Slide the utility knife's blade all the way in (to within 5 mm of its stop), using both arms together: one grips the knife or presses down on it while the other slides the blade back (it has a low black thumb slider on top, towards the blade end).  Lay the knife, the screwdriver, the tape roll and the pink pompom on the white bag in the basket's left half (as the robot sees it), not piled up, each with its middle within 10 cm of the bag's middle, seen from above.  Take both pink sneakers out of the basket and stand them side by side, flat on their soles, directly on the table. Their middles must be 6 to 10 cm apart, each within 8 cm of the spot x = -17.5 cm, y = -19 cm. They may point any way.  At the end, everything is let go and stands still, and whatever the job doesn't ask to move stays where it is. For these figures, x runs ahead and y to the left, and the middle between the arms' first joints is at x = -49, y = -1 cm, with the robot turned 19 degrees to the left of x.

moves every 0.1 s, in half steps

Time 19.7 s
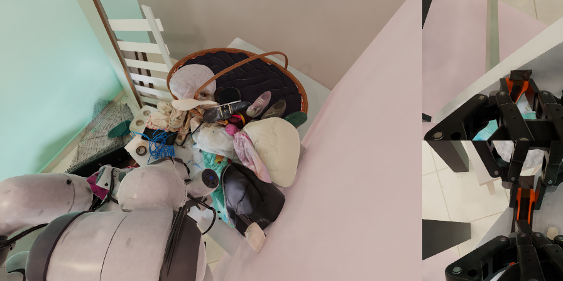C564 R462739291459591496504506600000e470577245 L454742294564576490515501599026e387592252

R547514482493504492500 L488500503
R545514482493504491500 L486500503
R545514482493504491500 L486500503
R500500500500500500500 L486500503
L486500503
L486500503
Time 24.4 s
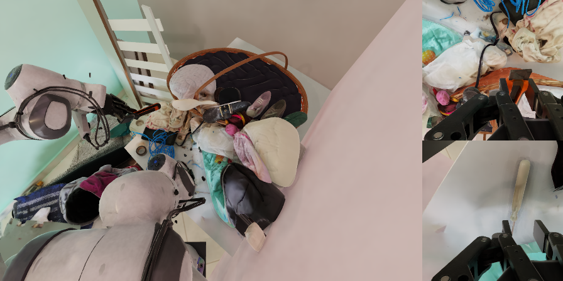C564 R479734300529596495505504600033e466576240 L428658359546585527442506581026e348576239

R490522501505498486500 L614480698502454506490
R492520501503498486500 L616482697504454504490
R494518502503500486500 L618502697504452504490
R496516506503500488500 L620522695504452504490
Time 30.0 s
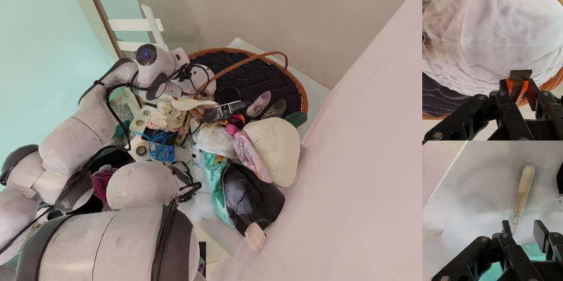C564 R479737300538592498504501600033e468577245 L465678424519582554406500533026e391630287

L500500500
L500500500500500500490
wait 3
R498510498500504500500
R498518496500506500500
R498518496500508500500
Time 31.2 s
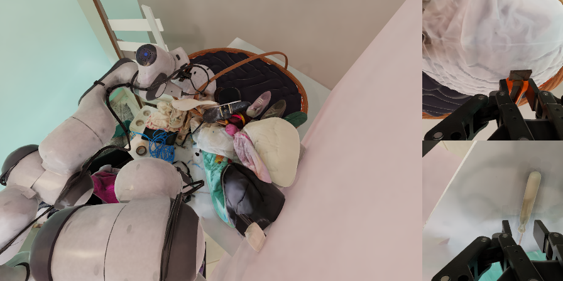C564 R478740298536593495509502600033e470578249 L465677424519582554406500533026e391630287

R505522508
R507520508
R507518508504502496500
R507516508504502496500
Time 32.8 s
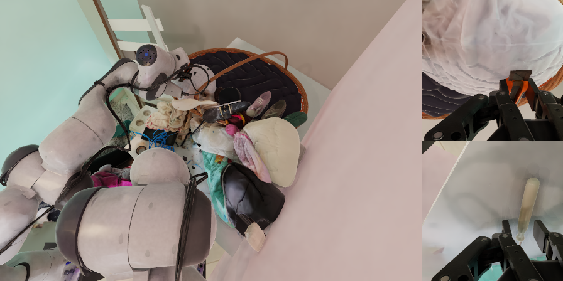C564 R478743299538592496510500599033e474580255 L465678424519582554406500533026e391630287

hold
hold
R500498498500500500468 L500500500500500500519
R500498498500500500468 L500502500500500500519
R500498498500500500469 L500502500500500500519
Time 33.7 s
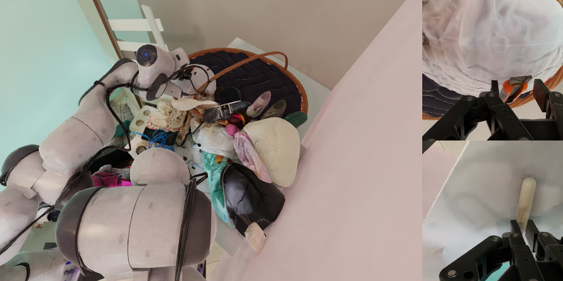C564 R478743299538592496510500599014e474580255 L465678424519582554406500533045e391630287

hold
hold
hold
hold
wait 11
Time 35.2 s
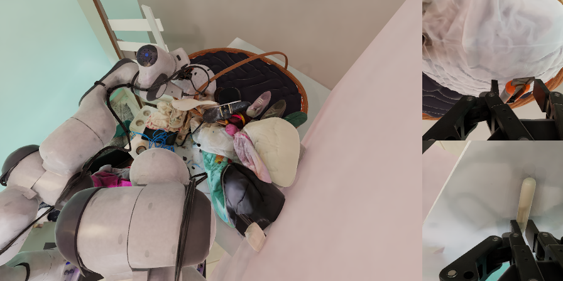C564 R478743299538592496510500599013e474580255 L466678423519582554406500533045e392630286

hold
hold
R492478507498500502490 L498480496
R487458513494500502490 L495460490
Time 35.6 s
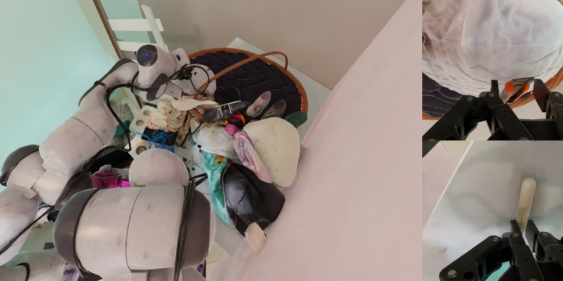C564 R478743298537593494512502599013e472579253 L465677424519582555406500533045e391629286

R478422526492494503490 L488436481
R475394534492488501490 L480418470
R476360546494476500490 L456414447496498500500
R476338552496464500490 L434418427494498502500
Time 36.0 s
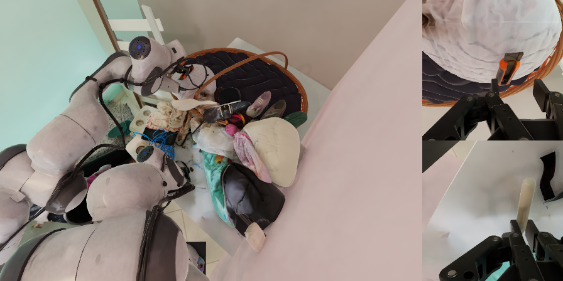C564 R472729304532594490508508599014e463576238 L463667423520581556405502532045e390622283

R477322560496458502490 L404424403492498505500
R475316564496454504490 L378432383492498507500
R473318570492454507490 L359442365492498507500
R472322574489456509490 L350450353492498507500
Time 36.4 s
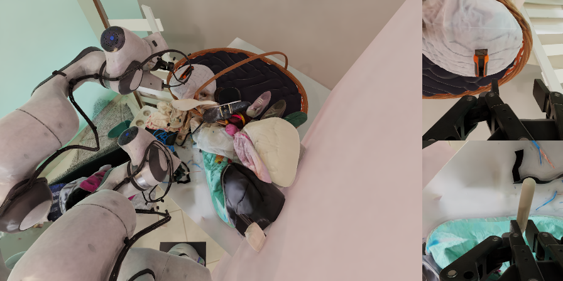C564 R468702313532595497485508598013e457576215 L447655413517582555404502528045e383602271

R473334586485456511490 L347462346491500507500
R474342600483454511490 L347470344490500505500
R479360620485450511490 L350478347492500503500
R483372638487448511490 L352484351494498500500
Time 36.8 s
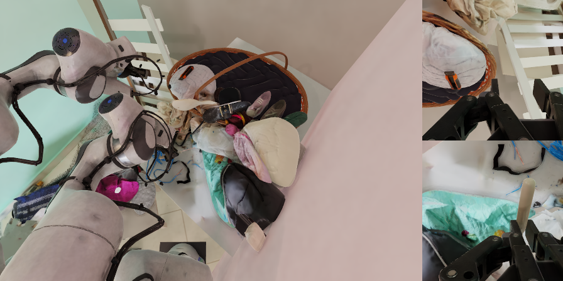C564 R464676326528596503460509591013e459577210 L424650396513584552403500525045e367584255

R488398657491444509490 L356488355
R494418675492440507490 L358490357496498498500
R503444692494438506490 L360490359496498498500
R512460706496438504490 L363486362
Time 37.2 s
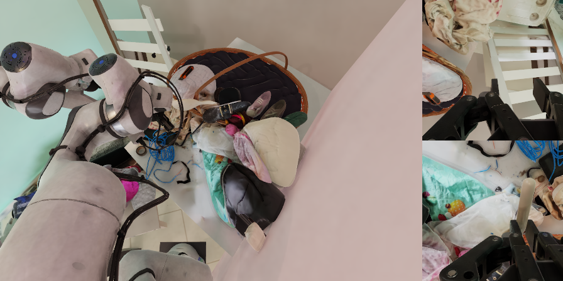C564 R461660346521597513433505574013e461576220 L401650380511586550402500522045e346577241

R521472717500438502490 L359484365498498498500
R526482723502438500490 L355482367498498498500e353510363
R534496726502438500490 L355478367498496500500e364524354
R540508730504438500490 L353476369
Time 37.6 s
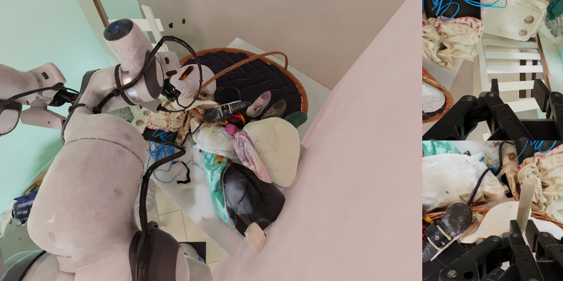C564 R462652373513596524412500548014e465576239 L379650363511588547402502518045e326577225

R550534727502452498490 L356474373502498504500
R558558724498466500490 L356474375502500504500
R565586716494482500490 L364476382502500506500
R575606709494490498490 L371476390504500506500
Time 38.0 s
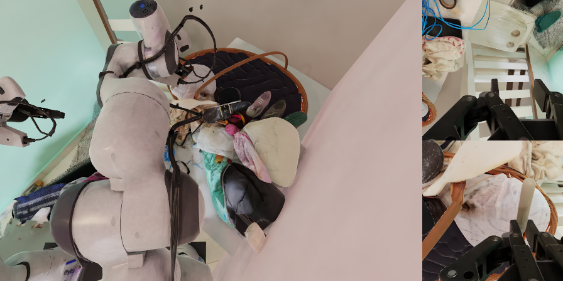C564 R466655400507596529405498531014e470584262 L357649348510589545401503515045e313584207

R579616688492494497490 L388476403504500506500
R582618670492496495490 L399478416504502506500
R576606644492498495490 L416480430505502508500
R570594625491500493490 L427482444507502508500e484552421
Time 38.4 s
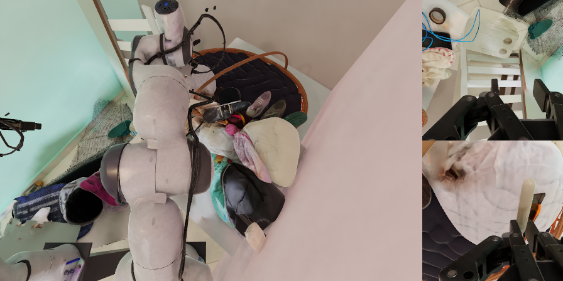C564 R472667421504596528404496528014e474598283 L344647336509589544401504514045e307592192

R564580601493500492490 L451486464507502508500e492538444
R559572584493500491490 L468488478507502508500
R553560558493502491490 L481488487505502508500
R549552538493502491490 L487486491505502508500
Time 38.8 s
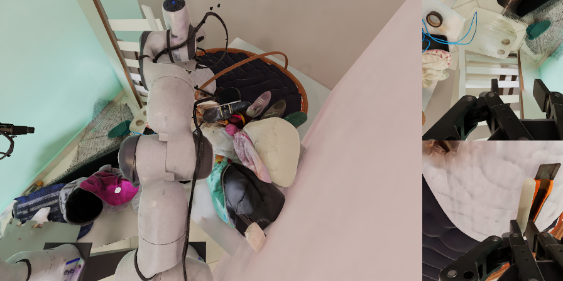C564 R474672431504596527404496527014e474609293 L340648333510589544401504513045e307594188

R546546524495502490490 L487486493505502508500
R547544516495502490490 L489486493505502508500
R547544510493504491490 L491486493504502506500
R547544510493504491490 L496490494
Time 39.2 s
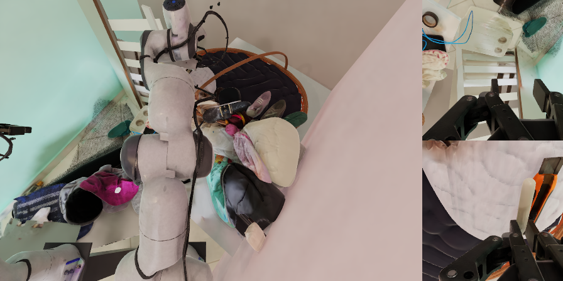C564 R476672432506596526404498527014e474612295 L339646333507589546401501514045e306595187

R539542513496504494490 L498496496
R527534516
R517524513 L500504500
R509510507 L500504502
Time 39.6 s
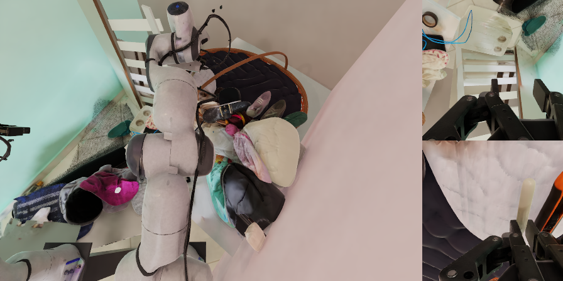C564 R480678433508597525404501528014e475616297 L339645332507588546401500515045e306596186

hold
R498492498
R496492494
R494496494
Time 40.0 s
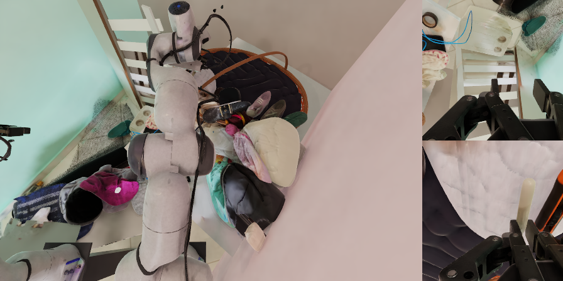C564 R481677434508596525404501528014e475617298 L339646332507588546401500515045e306596186

R496498494
R498500494
R500500494
R500500494
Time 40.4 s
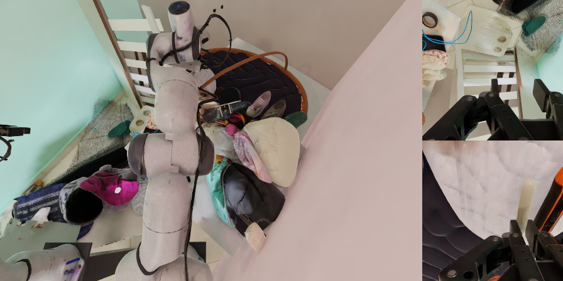C564 R480677434508597525404500528014e475617298 L339646332507588546401500515045e306596186

R500500494
R500500494
R500500494
R500500494
R500498496
hold
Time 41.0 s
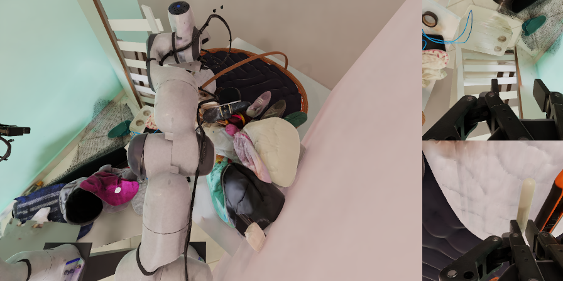C564 R480678434508597525404500528014e475617297 L339645332507588547401500515045e306596186

hold
hold
hold
hold
hold
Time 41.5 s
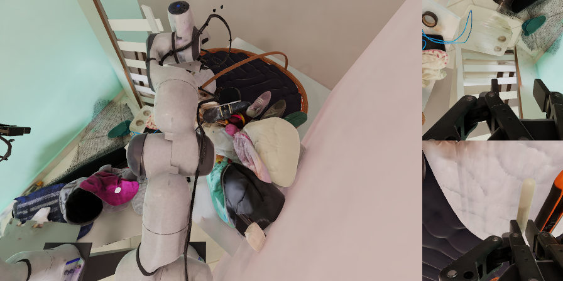C564 R480677433508597524404500529014e475616297 L339646332507588546401500515045e306596186

hold
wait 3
R500506502
R500512502
R500514502
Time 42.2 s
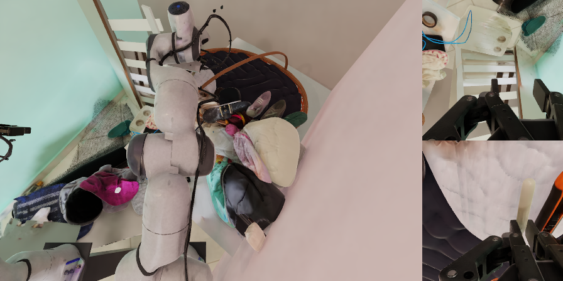C564 R480678433508597524404500529014e475616297 L339646332507588546401500515045e306596186

R500518502
R502520504
R502516504
R502518504
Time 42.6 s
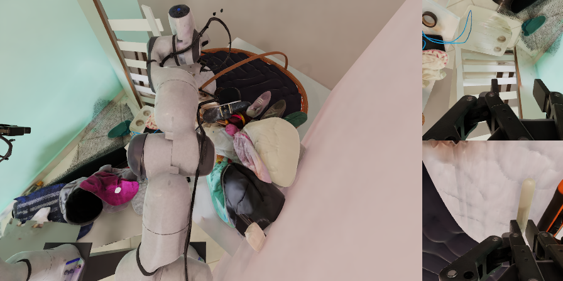C564 R480680433507597524404500529014e475616297 L339646332507588546401500515045e306596186

R502518504
R502518504
R500500500
hold
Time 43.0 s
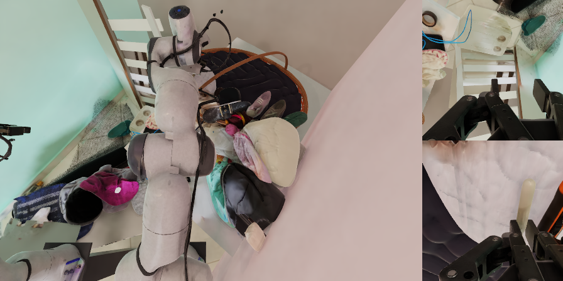C564 R480681433507597525404500529014e475616297 L339646333507588547401500515045e306596186

hold
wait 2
R500502500500500500514
R500500500500500500514
R500500500500500500514
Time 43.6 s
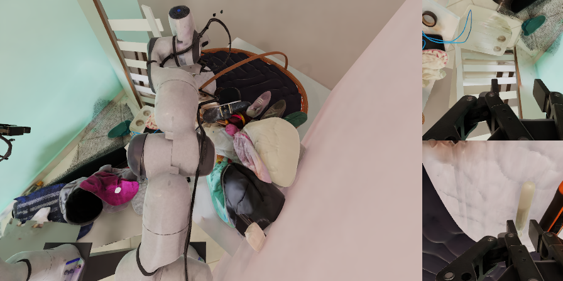C564 R480681433507597525404500529022e475616297 L339646333507588547401500515045e306596186

R500500500500500500506
hold
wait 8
R500480498
R500460496
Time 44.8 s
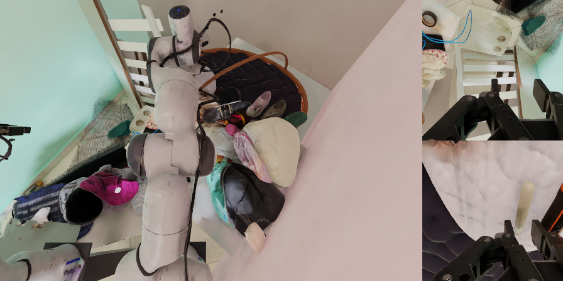C564 R480680433508597525404500529027e475615297 L339646333507588547401500515045e306596186

R491436489
R484420481
R457418461496510500500
R433422445496518502500
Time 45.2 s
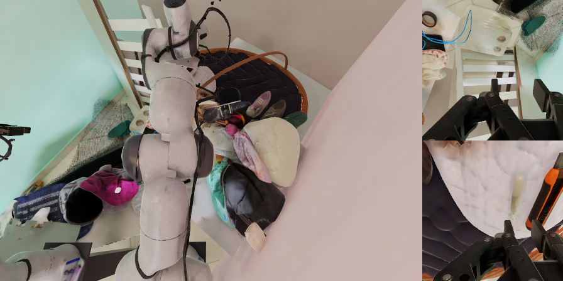C564 R478669431508596526405500531027e474611293 L339646332507588546401500515045e306596186

R401430420496528502500
R384436399496532500500
R378454375494536498540
R381466363494538496540
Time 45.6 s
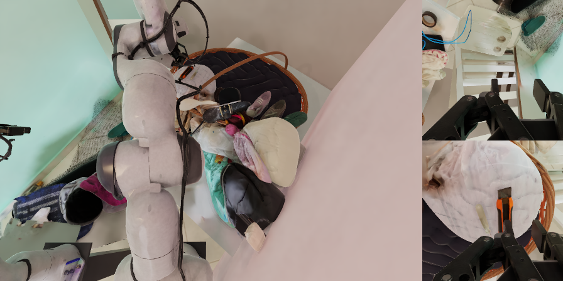C564 R462659422509596525410497544028e468601286 L339646332507588546401500515045e306596186

R394504356494540496540
R404536353496540496534
R414568356496540496521
R419586364500538496508
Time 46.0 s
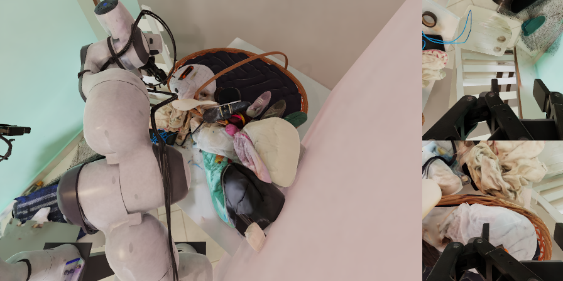C564 R443661402514597519422499562076e463589272 L339646332507588546401500515045e306596186

R421594368500536498500
R422594372502536498500
R420590374502536498500
R418584376502536498500
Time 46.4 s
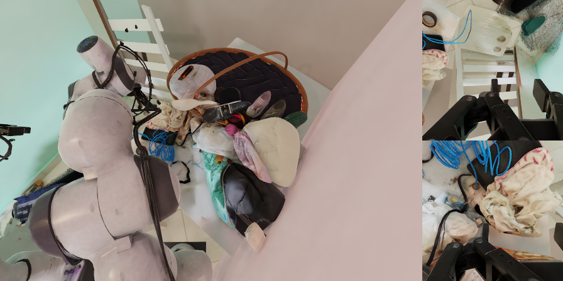C564 R430677382519597515436501577076e459584263 L339646332507588546401500515045e306596186

R416588382502536498500
R417594388502536500500
R424610404504532500500
R429622417504528500500
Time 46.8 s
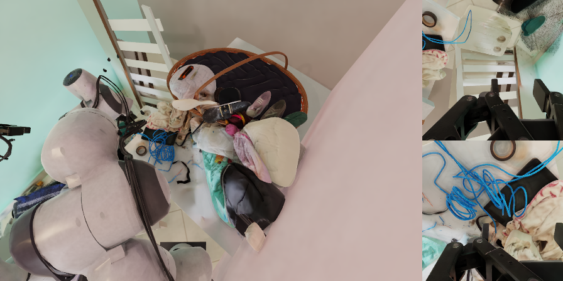C564 R416695362522597510455501589076e456583259 L339646332507588546401500515045e306596186

R441634438502518500500
R446646456502508500500
R454646480
R461644495
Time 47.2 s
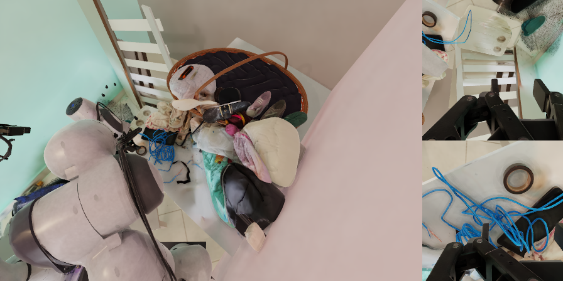C564 R411712352523597510460500592076e453585262 L339646332507588546401500515045e306596186

R468626507
R473608514
R477584518
R478564522
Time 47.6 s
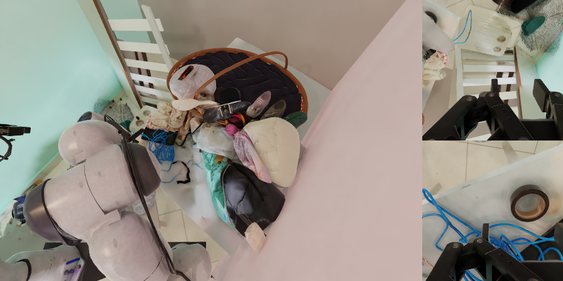C564 R408731349522597509460501592076e449591271 L339646332507588546401500515045e306596186

R480538524
R480520528
R482510527
R482506527
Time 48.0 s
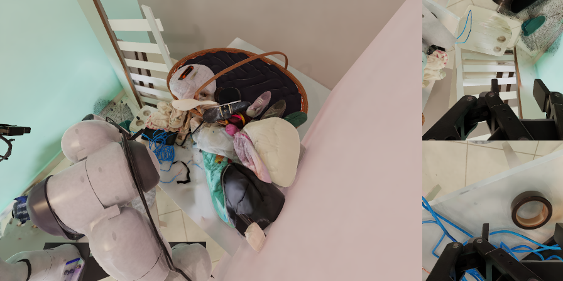C564 R408734349522597509460501592076e448593273 L339646332507588546401500515045e306596186

R484508525
R484508523
R486510521
R491510515
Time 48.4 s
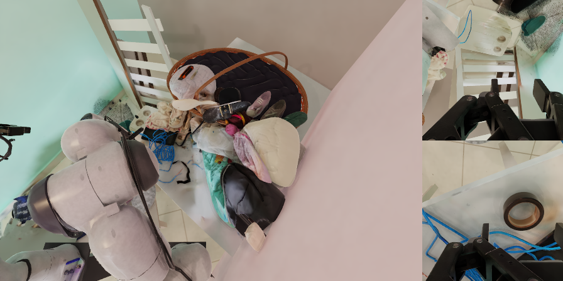C564 R406734352522597510460500591076e447594274 L339646332507588546401500515045e306596186

R497508508
hold
hold
R504494496
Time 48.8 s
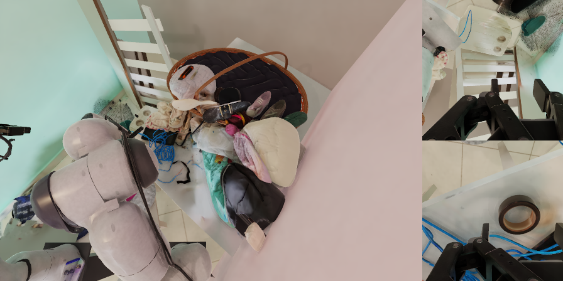C564 R406735353522597510460500591076e446595275 L339646332507588546401500515045e306596186

R504492496
R504494496
R504494496
R502492496
R502492496
R502492496
R500494496
R500494496
R500496496
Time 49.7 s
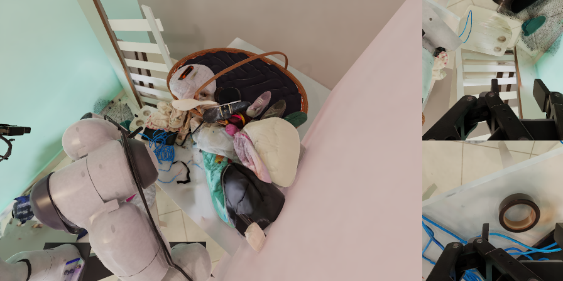C564 R406735353523597510460500591076e446595275 L339646332507588546401500515045e306596186

R502498496
R502500496
R502502496
R502502496
R502516498
R500526500
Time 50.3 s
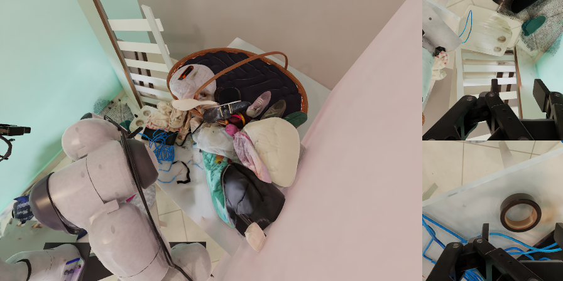C564 R406735353523597510460500591076e446595275 L339646332507588546401500515045e306596186

R500532502
R499538508
R495540512
R493544517
